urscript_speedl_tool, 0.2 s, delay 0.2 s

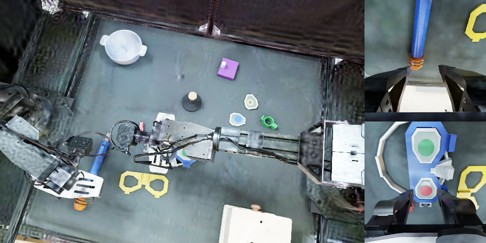R -54 669 107, -16 99 2, -13 0 -99, 39. L -263 657 -23, -3 97 -24, 99 0 -13, 43. Camera 727, 1 96 27, 100 -1 0

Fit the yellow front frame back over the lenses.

speedl(in_tool([0.179, -0.007, -0.058, 0.06, -0.91, -0.06]), a=5) # right
rq_move(63) # right
speedl(in_tool([0.096, 0.227, -0.027, -0.08, -0.01, 0.01]), a=5) # left
rq_move(76) # left
